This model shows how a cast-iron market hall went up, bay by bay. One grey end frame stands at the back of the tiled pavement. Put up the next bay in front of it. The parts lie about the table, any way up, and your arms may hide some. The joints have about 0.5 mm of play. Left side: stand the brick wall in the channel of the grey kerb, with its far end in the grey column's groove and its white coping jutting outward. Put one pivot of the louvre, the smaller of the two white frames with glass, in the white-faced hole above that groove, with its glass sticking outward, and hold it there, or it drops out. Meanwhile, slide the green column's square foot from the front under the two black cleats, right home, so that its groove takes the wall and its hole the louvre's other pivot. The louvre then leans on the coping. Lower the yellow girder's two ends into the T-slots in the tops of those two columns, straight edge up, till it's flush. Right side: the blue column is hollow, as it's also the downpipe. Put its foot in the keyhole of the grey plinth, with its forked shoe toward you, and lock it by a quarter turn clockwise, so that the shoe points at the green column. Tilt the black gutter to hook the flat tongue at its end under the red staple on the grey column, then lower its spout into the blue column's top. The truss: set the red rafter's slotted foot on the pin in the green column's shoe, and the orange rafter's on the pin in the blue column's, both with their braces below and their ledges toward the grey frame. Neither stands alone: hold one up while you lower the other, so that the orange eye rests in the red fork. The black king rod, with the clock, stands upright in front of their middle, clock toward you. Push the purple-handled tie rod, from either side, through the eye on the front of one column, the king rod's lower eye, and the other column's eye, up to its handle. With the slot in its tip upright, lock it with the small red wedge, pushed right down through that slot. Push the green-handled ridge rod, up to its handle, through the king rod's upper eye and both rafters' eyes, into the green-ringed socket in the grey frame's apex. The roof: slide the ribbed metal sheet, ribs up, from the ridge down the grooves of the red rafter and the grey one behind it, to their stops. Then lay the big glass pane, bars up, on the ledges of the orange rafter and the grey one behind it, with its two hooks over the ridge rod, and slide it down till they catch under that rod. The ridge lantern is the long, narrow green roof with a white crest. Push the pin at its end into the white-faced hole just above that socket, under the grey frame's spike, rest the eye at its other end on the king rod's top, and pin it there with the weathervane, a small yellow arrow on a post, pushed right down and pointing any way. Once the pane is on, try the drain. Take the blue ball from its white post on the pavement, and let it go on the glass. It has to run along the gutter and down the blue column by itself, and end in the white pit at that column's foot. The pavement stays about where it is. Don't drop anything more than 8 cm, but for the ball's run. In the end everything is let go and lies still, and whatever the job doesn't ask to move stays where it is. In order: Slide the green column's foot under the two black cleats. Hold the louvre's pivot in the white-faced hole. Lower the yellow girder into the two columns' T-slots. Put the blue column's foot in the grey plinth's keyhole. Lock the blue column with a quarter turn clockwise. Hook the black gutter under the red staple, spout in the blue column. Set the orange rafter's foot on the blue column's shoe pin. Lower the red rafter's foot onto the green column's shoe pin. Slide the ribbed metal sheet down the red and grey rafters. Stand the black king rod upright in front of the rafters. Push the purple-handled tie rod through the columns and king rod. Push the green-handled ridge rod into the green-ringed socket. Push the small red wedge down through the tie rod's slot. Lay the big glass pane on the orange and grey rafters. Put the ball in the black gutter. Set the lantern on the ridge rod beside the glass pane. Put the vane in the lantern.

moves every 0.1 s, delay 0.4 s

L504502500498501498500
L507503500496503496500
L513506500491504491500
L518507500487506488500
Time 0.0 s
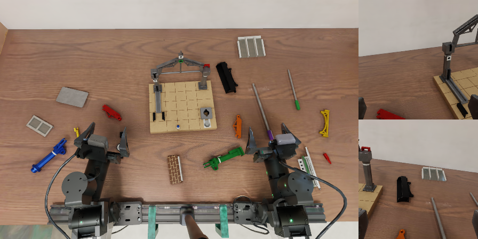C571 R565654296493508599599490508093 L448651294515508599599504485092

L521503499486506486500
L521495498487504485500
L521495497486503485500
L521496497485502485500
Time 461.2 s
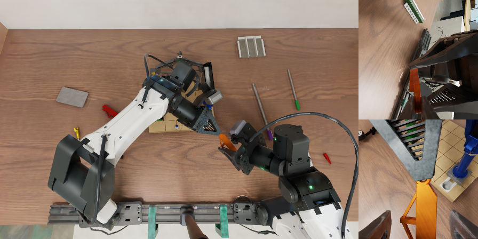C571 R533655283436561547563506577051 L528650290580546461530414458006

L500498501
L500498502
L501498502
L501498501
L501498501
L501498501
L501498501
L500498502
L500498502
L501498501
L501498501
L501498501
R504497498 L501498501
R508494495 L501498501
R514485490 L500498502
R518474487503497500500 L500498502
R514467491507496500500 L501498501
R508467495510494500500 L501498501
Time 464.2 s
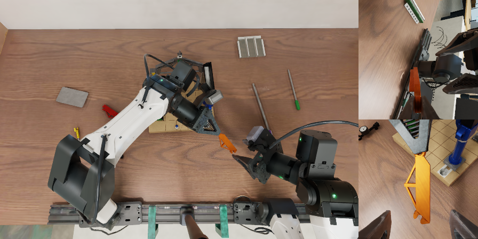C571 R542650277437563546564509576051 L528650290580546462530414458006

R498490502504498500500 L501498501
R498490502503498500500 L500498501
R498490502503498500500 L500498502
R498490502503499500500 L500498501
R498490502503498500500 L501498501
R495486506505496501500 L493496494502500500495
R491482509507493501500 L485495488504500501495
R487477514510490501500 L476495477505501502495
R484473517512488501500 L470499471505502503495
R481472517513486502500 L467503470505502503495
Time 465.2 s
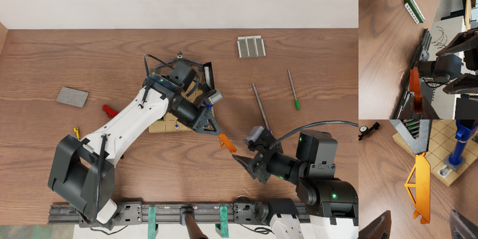C571 R542650277437563546564508576051 L528649290580547462530415457006

R485477512510489502500 L476506481504501502495
R484478512510489502500 L477508481504502502495
R483475514511488502500 L474511476504502503495
R480472517512486502500 L469511470504503504495
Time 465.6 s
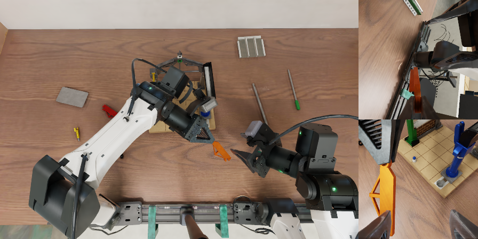C571 R539645282433558546558502581051 L520645280578550463530417452006

R484477512510488501500 L477508479504502502495
R483476512511487501500 L478510480505503502495
R481473515513486502500 L474513476504503502495
R480471517514485502500 L472513473505503503495
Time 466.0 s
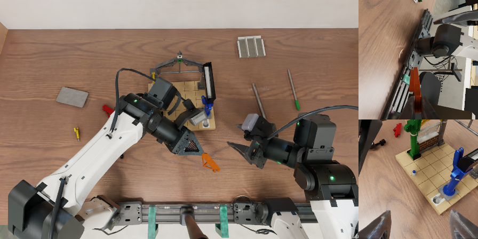C571 R535641287428553544551496586051 L512646271576553464531420448006

R477469519515483502500 L476502487510502498495
R473465522517481503500 L479493499514501495495
R471462524519479503500 L482484512517500492495
R471463523519479503500 L484477518520499491495
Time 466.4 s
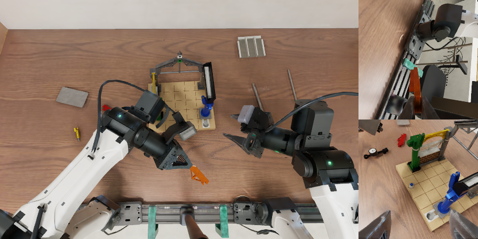C571 R531636292423549541541490590051 L505646263575556465530424443006

R471463523519478503500 L486469522522499490495
R470461522520478504500 L486462522525500489495
R470463522520478504500 L486461519525500489495
R471464520520478504500 L486461517526500489495
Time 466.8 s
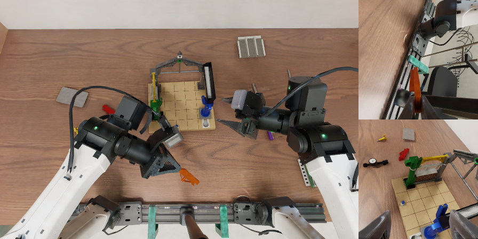C571 R525629301416543533526479594051 L498642265579557475527432432006

R475470515517481503500 L486461514526500491495
R479476509514484503500 L486461512526500492495
R485483503510489502500 L485462510526500493495
R489488499507492502500 L485463508526500494495
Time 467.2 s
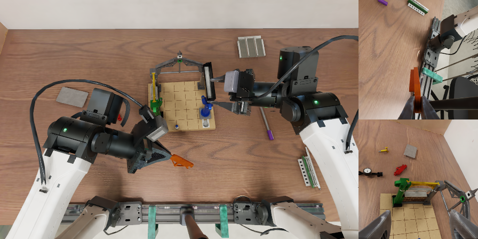C571 R517620311409535523509464593051 L492631271584554493526450417006

R492492497505495501500 L486463506527500496495
R492493498503496501500 L486463504527500497495
R492493498502496501500 L489467509526502498495
R492493498502496501500 L491472515526503499495
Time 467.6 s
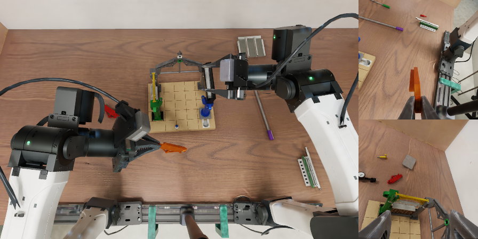C571 R514615314407532517501455589051 L486619274586550510527473408006

R492493498502496501500 L499483528522506500495
R493494498502497501500 L505491539519509500495
R493494498502497501500 L508497538513509500495
R493494498502497501500 L511503539510510500495
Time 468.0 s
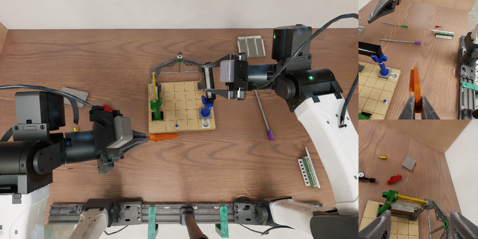C571 R514615314407532516500454589051 L481609276586545525528500404006

R493494498502497501500 L514504539511510501495
R493494498502497501500 L515503538512509501495
R493494498502497501500 L516505536511508501495
R493494499502497501500 L515507533509507501495
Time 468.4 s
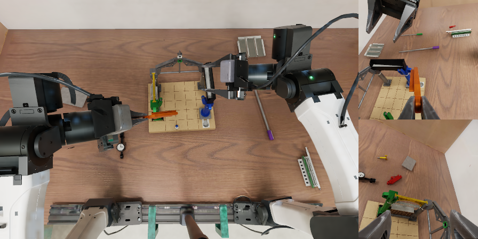C571 R514615314407532516500454589051 L482608289586542528521521404006

R493494498502497501500 L513507528507506501495
R494495499502497501500 L510507525505505501495
R495495500502498501500 L509506521505504501495
R495495500502498501500 L507505516503503501495
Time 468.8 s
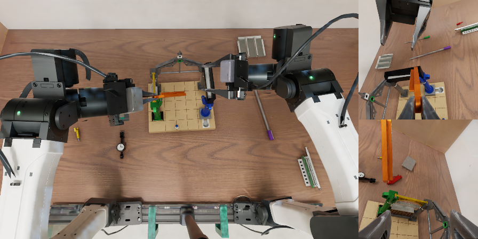C571 R514615313407532516500454589051 L487609300589539526511536407006

R495495500 L506505513502502501495
R495495500 L506505514502502500495
R495495500 L506505514503502500495
R496496500 L506507514
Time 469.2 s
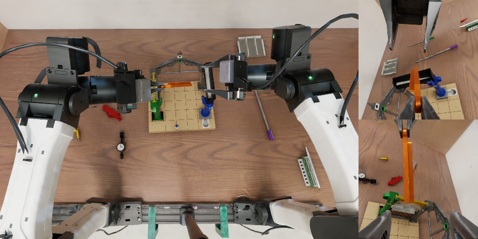C571 R513615313406532516499454589051 L490610306589538524507542410006

R498497501 L506508513501502501495
R499498501 L506509514
L505508512
L503505510
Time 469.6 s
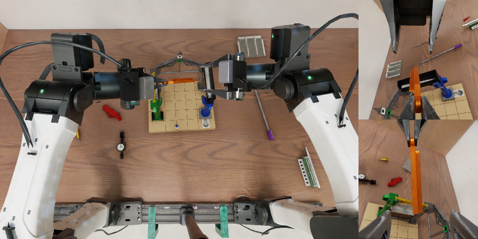C571 R513614313406531515498453588051 L492610308590536525506547412006

L502503508
L502503508
L502504507
L502505507
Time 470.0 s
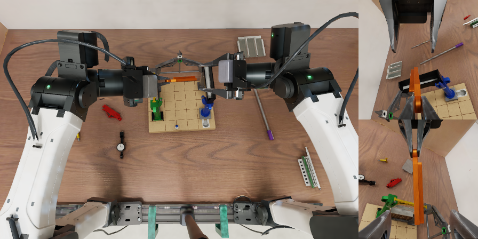C571 R512614313406531515498452588051 L493611310590537524504547412006

L502505507
L502505507
L502505507
L502505507
L501504506
L501501504
L500499502
